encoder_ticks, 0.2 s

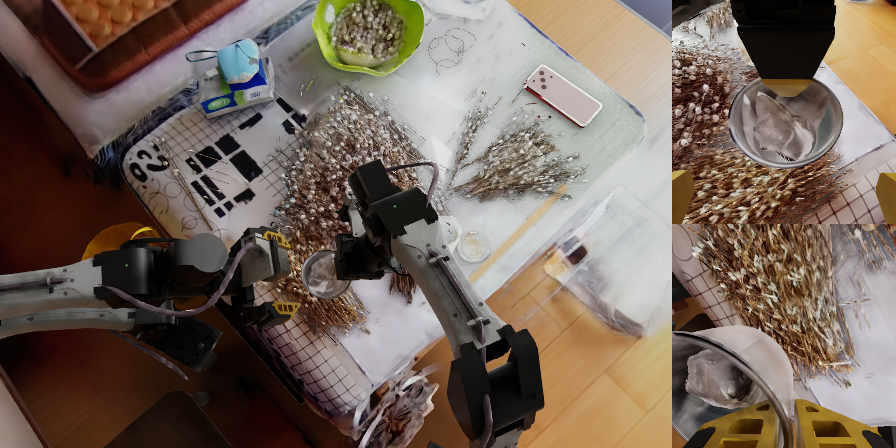R joints 50 115 100 -71 -21 15, 210 36 137, -23 29 -93, 54 -76 -37, 6. L joints -52 28 22 -25 0 0, 150 117 170, 53 -68 -50, -79 -61 0, 92. Camera -59 -77 1088, 33 17 -93, 45 -89 0
2621,3351,3181,1244,1811,2222,6,1452,2372,2303,1768,2050,2044,92

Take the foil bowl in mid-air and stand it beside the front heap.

2637,3305,3102,1298,1816,2278,5,1452,2372,2303,1768,2050,2044,94
